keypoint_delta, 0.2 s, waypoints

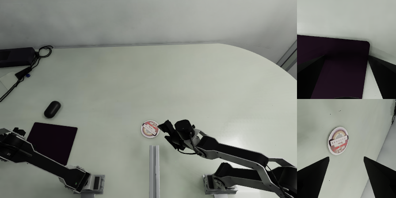R 57 790 316, -58 65 49, -48 -76 43, 69. L -614 882 241, 4 100 -7, -100 5 6, 85. Camera 897, -1 85 53, 100 1 0

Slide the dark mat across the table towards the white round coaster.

R500500500502504498498496502 L528501504510502504501499510
